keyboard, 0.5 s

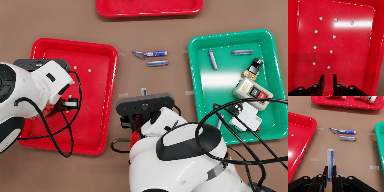R -10 752 80, -6 84 54, 99 -2 14, 12. L -244 772 76, -1 100 1, 100 1 1, 21. Camera 865, -2 99 14, 100 2 0

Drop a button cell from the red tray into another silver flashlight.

R> d13 r1 w33 k16 q21 l7 x12 L> a18 f46 w6 x1
